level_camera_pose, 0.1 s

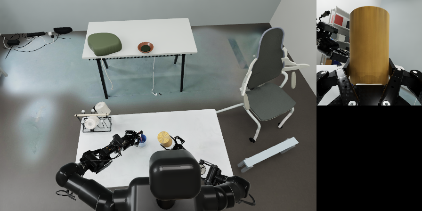R 43 1079 446, -78 -28 57, 63 -25 74, 71. L -108 1129 517, 72 25 64, 66 0 -75, 5. Camera 1308, 0 84 54, 100 0 0
R511770362422472557563475574071 L473782379572525564566500425005

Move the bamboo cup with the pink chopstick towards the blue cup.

R508774360419482556553438557030 L473782379573526564566500425000
